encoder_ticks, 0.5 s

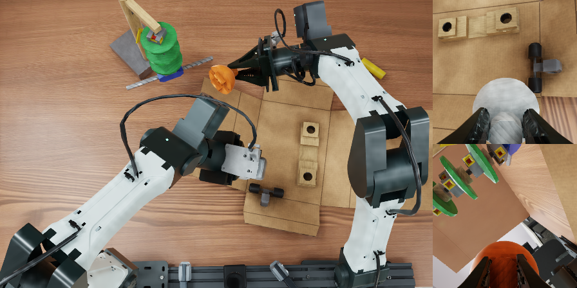R joints 12 122 95 -35 -72 63, 425 -6 181, -4 97 -25, -55 -23 -80, 22. L joints -38 84 58 -37 27 62, 229 -18 141, 6 -59 -81, -96 19 -21, 21. Camera 20 2 890, 32 4 -95, -1 -100 -5
2181,3437,3129,1645,1233,2767,22,1620,3001,2711,1626,2360,2754,21

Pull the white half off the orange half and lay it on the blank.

2181,3437,3129,1645,1233,2767,0,1534,3248,2978,1491,2299,2666,0
